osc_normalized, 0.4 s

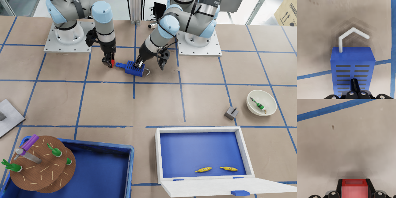R 203 -124 20, 0 0 -100, -96 26 0, 39. L 241 6 48, -11 -41 -91, 97 -26 0, 0. Camera 878 10 813, -50 6 -86, 2 100 6

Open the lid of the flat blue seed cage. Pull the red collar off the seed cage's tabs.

[-0.002, -0.002, 0.000, 0.000, 0.000, 0.000, 1.00, -0.087, 0.027, 0.101, 0.000, 0.000, 0.000, 1.00]
